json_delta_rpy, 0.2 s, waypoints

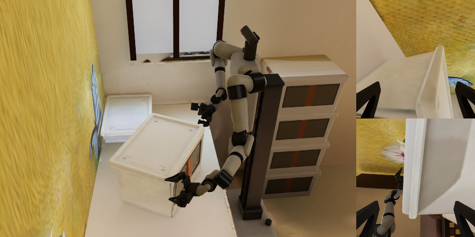R 228 0 270, 65 76 -5, 3 -9 -100, 89. L 434 518 282, 89 -37 -28, 15 -35 93, 89. Camera 504 1585 1381, -8 -82 -56, -100 10 0

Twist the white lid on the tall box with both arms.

{"right": {"position": {"x": -0.8, "y": 6.8, "z": 3.0}, "rotation": {"roll": 1.9, "pitch": 0.4, "yaw": -1.0}}, "left": {"position": {"x": 6.7, "y": 3.1, "z": 1.0}, "rotation": {"roll": -2.4, "pitch": 0.8, "yaw": 0.5}}}
